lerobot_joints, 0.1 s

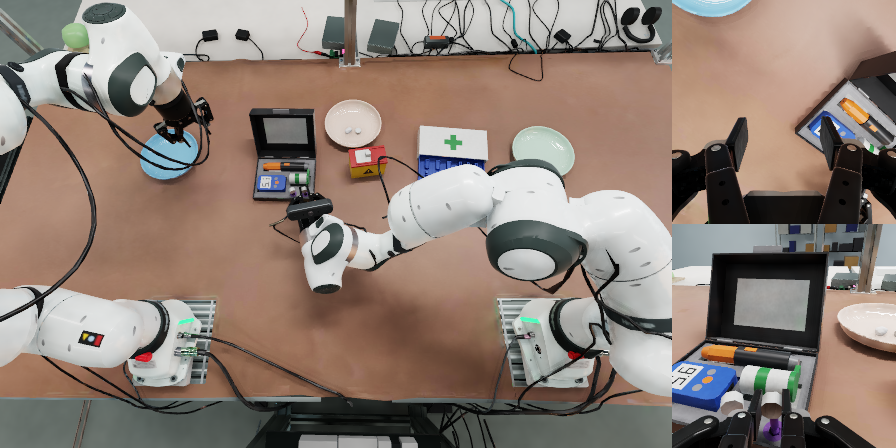R joints 53 58 24 -91 -118 111 140, 402 152 61, 92 22 -33, 22 -97 -4, 20. L joints -13 -3 2 -133 0 130 -49, 489 426 231, 0 0 -100, 61 -79 0, 61. Camera -11 32 940, 33 2 -95, -1 -100 -3
{"right_j1.pos": 53.4, "right_j2.pos": 57.7, "right_j3.pos": 23.9, "right_j4.pos": -90.7, "right_j5.pos": -117.9, "right_j6.pos": 111.3, "right_j7.pos": 140.4, "right_grip.pos": 22, "left_j1.pos": -13.2, "left_j2.pos": -3.0, "left_j3.pos": 2.2, "left_j4.pos": -133.1, "left_j5.pos": -0.4, "left_j6.pos": 129.8, "left_j7.pos": -49.2, "left_grip.pos": 69}

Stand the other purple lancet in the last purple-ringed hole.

{"right_j1.pos": 53.8, "right_j2.pos": 59.6, "right_j3.pos": 24.0, "right_j4.pos": -88.8, "right_j5.pos": -117.9, "right_j6.pos": 111.1, "right_j7.pos": 140.4, "right_grip.pos": 0, "left_j1.pos": -13.2, "left_j2.pos": -3.0, "left_j3.pos": 2.2, "left_j4.pos": -133.1, "left_j5.pos": -0.4, "left_j6.pos": 129.8, "left_j7.pos": -49.2, "left_grip.pos": 68}
